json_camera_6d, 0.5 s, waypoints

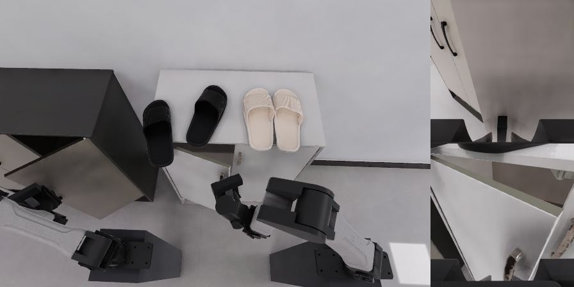R 18 148 888, -34 -60 73, 93 -34 15, 27. L -647 201 967, -50 -51 70, 84 -49 25, 25. Camera 736, -1 -46 -89
{"right": {"position": [0.018, 0.148, 0.888], "rotation": [-0.161, -0.722, -0.673, 0.928, -0.343, 0.146], "gripper": 0.027}, "left": {"position": [-0.647, 0.201, 0.967], "rotation": [-0.217, -0.708, -0.672, 0.836, -0.490, 0.246], "gripper": 0.025}}

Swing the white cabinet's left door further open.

{"right": {"position": [0.011, 0.158, 0.882], "rotation": [-0.184, -0.728, -0.660, 0.904, -0.388, 0.177], "gripper": 0.025}, "left": {"position": [-0.643, 0.204, 0.964], "rotation": [-0.237, -0.702, -0.672, 0.830, -0.505, 0.235], "gripper": 0.021}}
